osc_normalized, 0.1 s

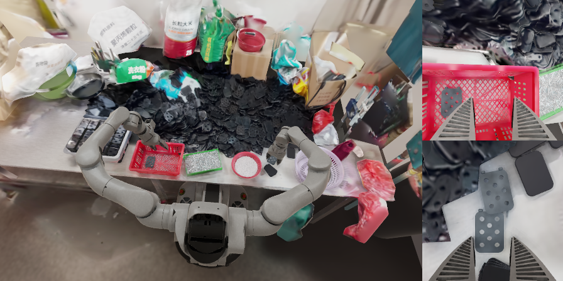R 531 -388 18, 7 -5 -100, -50 -86 0, 66. L 496 330 146, 12 -23 -97, -2 -97 23, 70. Camera -196 -19 1346, 54 3 -84, 7 -100 1

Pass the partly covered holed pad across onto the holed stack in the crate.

[0.011, 0.003, 0.005, 0.000, -0.003, 0.001, -0.13, 0.000, 0.000, 0.000, 0.000, 0.000, 0.000, -0.20]
